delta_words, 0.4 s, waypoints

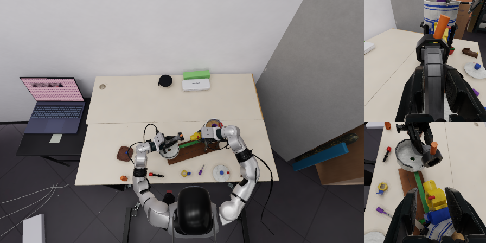R 74 842 328, -77 62 14, -2 -24 97, 38. L -50 900 334, 91 18 38, 39 -1 -92, 22. Camera 1116, -1 90 44, 100 1 0

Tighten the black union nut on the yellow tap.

R left 1 up 1 tipaway 0 open 1 L right 11 down 18 near 7 tipaway 1 cw 5 tipright 4 close 12
